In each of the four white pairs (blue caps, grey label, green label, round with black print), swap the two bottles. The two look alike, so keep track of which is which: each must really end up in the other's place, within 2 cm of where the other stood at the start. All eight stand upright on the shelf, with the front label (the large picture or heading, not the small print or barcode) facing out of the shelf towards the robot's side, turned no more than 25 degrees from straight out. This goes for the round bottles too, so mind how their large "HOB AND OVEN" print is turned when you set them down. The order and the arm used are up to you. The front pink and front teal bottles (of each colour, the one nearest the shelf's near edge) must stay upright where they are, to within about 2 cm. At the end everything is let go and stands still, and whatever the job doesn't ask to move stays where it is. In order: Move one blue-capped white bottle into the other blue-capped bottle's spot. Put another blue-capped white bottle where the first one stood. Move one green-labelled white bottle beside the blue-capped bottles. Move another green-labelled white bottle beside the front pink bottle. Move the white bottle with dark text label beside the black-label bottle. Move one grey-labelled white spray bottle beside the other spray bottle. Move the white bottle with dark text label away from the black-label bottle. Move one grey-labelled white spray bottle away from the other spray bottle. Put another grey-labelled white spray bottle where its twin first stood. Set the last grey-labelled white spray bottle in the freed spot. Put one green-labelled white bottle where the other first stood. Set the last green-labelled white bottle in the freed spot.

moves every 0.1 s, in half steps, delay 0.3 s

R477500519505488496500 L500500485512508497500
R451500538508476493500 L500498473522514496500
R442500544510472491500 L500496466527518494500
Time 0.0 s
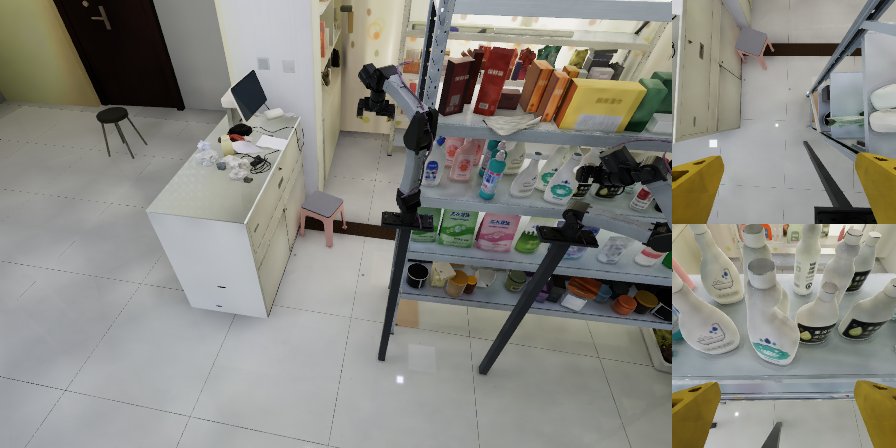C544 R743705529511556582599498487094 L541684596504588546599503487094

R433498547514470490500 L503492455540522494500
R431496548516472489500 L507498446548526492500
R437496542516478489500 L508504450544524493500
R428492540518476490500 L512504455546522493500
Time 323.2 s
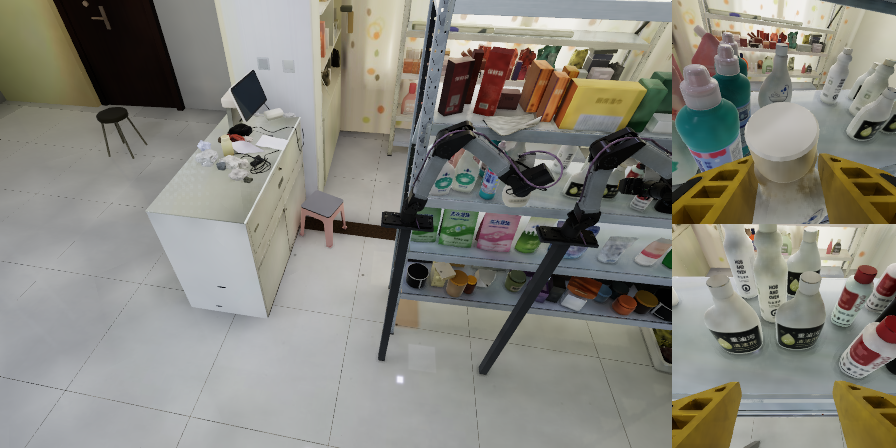C544 R788717531513550586599496488064 L684710544542523588591484461041

R487492498501500512500 L605448544503514476490
R485492500501500512500 L603444545506516477490
R485492500501500512500 L603442551506520479490
R485492500501500512500 L600440556509520481490
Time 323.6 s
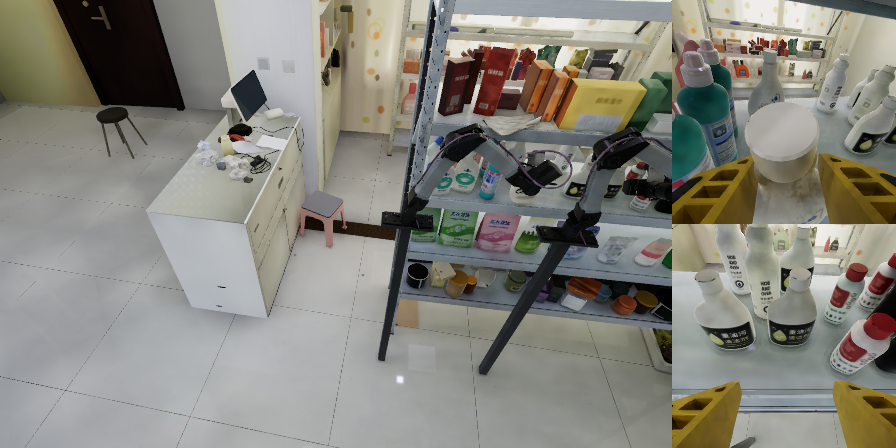C544 R790717530513551585599494488064 L695711551540519590592487462041

R487494500501500512500 L596442557508522483490
R487496500501500510500 L592444558507524481490
R490498501501500510500 L576454544494522479490
R492500500502500506500 L561464530482522476490
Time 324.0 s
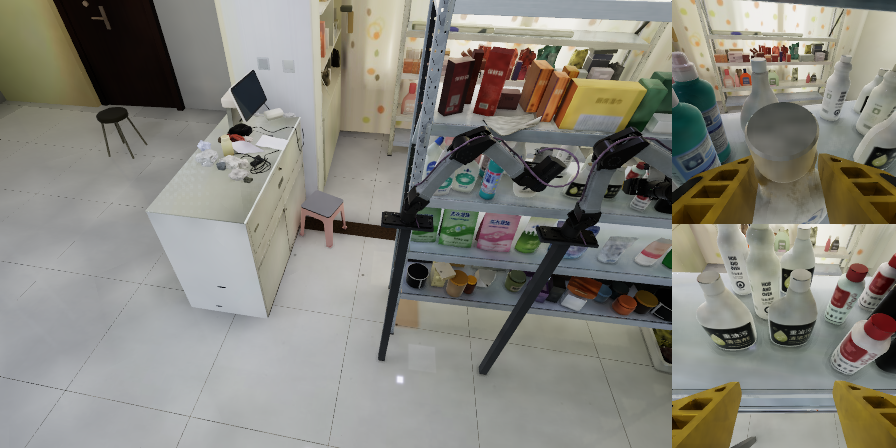C544 R789716530512551585599496488064 L704712562538516591593495463041

L554462520477522473490
L550462514475522472490
L551456518476520469490
L549448525480518466490
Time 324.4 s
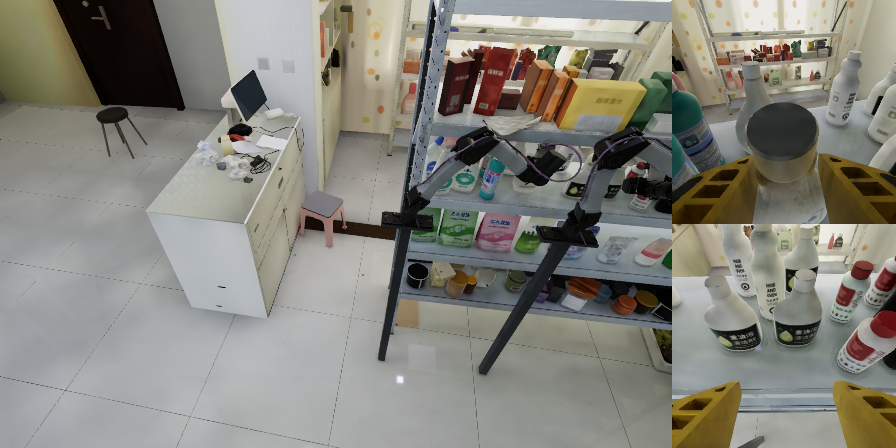C544 R788716530510551585599500488064 L708714569537520591593499462041

L545446524482516468490
L544446516484516467490
L538476501486518479490
L533500492488518487490
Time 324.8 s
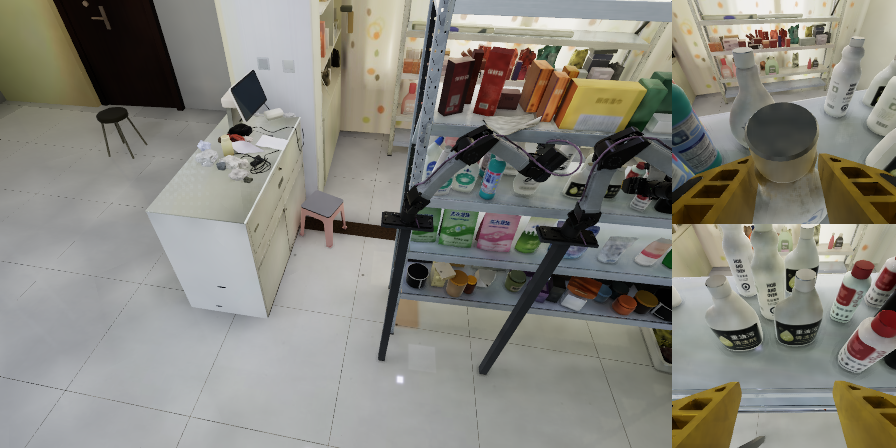C544 R788716530510551585599500488064 L709714573537527589592496462041

L528516490489516493490
L526522490491514492490
L524524489491514492490
L524518489491514490490
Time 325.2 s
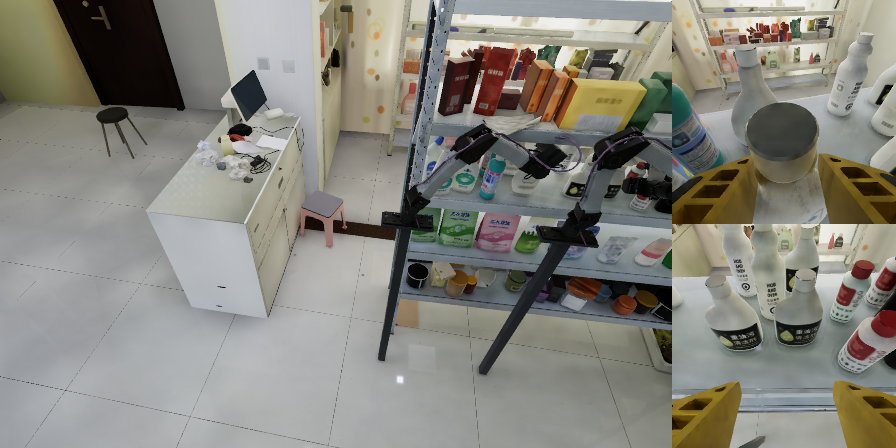C544 R788716530510551585599500488064 L708716574536531588593498462041

L526512490492514494490
L524518491491514498490
L524520491492514500490
L524518491491514498490
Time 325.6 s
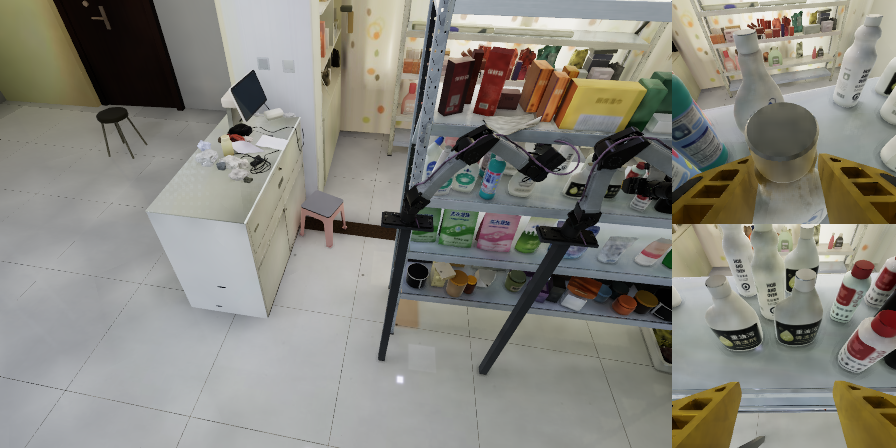C544 R788716530511551585599500488064 L708720574535532588593501462041

L524518491491514498490
L524518491491514498490
L524518491491514498490
L524518491491514498490
L524518491491512498490
L519514492494510500490
L515510494496506501490
L508508498498504501490
L502504499499500502490
L502504499
L502504499
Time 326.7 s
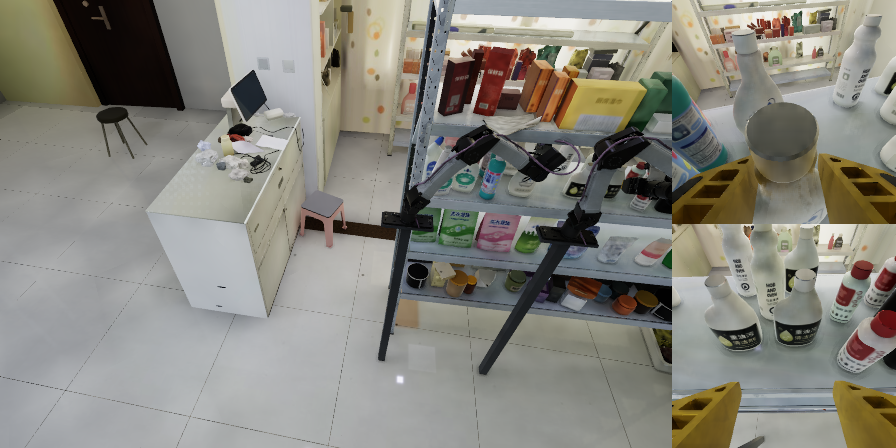C544 R788716530511551585599500488064 L708719574535532588593502462041

L502504499
L502504499
L502504499
L502504499
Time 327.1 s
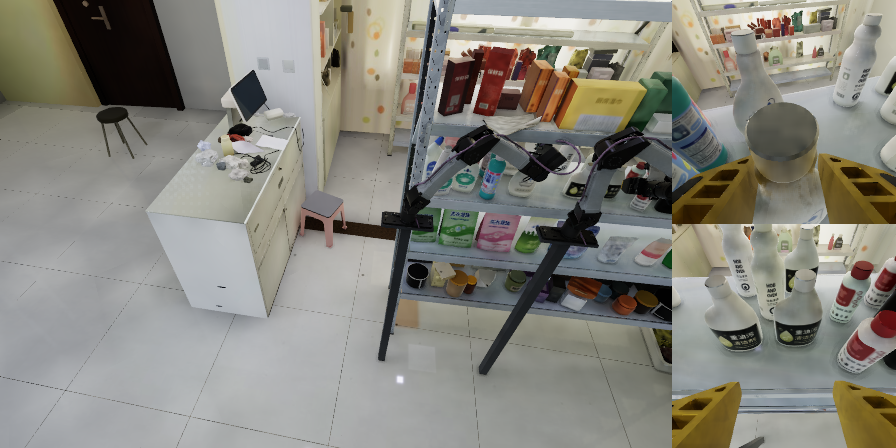C544 R788716530511551585599500488064 L708719574535532588593502463041

L500504500
L502504499
L502504499
L502504499
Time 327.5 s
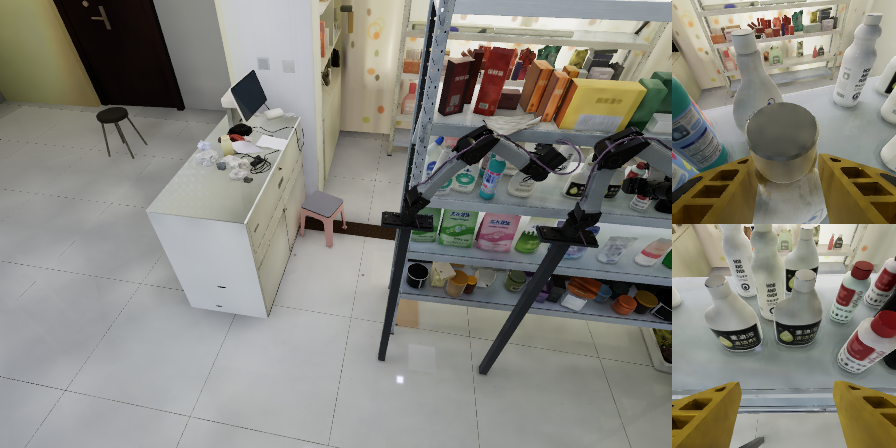C544 R788716530511551585599500488064 L708719574535532588593502463041

L500504500
L499504498
L501504498
L500504500
hold
L500504500
L502504499
L501504498
L499504498
hold
L500504500
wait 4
R500500500500500500521 L500504500500502500528
R500500500500500500521 L500504500500502500528
R500500500500500500511 L500504500500502500524
hold
L502492501
L501494502
